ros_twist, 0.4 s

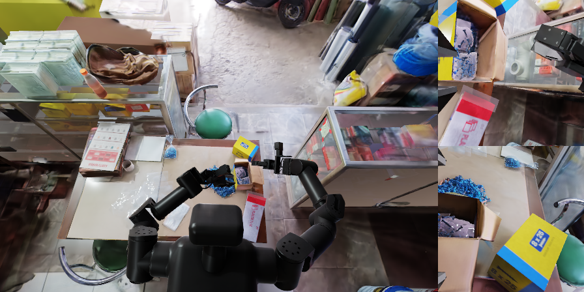R 531 -213 174, 31 67 -67, 23 -74 -63, 104. L 422 -70 176, 20 -75 -63, -97 -25 -2, 34. Camera -13 -4 1361, 48 1 -88, 5 -100 2

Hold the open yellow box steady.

right_twist: {linear: {x: 0.005, y: -0.003, z: -0.001}, angular: {x: 0.03, y: 0.01, z: -0.11}}
right_gripper: {position: 0.104}
left_twist: {linear: {x: -0.008, y: -0.037, z: -0.011}, angular: {x: 0.04, y: 0.04, z: -0.12}}
left_gripper: {position: 0.032}
